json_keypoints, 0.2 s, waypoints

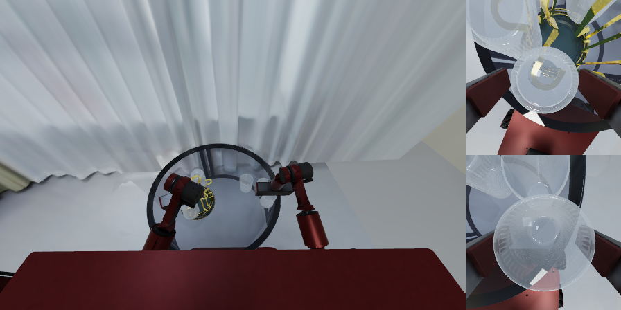R 490 -184 117, 25 0 -97, 0 -100 0, 78. L 425 209 170, 24 9 -97, 39 -92 1, 81. Base. Head 0 48. Camera 94 -2 858, 67 0 -74, -1 -100 -1
{"right": {"points": [460.4, -183.6, 233.5, 490.4, -135.3, 117.2, 490.5, -232.9, 117.6]}, "left": {"points": [396.5, 197.6, 286.5, 444.8, 162.2, 170.8, 404.9, 255.4, 170.0]}, "base": [0.0, 0.0, 0.000], "head": [0.000, 0.838]}

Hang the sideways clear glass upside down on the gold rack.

{"right": {"points": [462.6, -184.3, 278.7, 493.5, -141.5, 163.8, 493.4, -221.2, 161.7]}, "left": {"points": [396.2, 198.2, 319.7, 445.4, 160.6, 204.0, 403.6, 258.2, 203.2]}, "base": [0.0, 0.0, 0.001]}
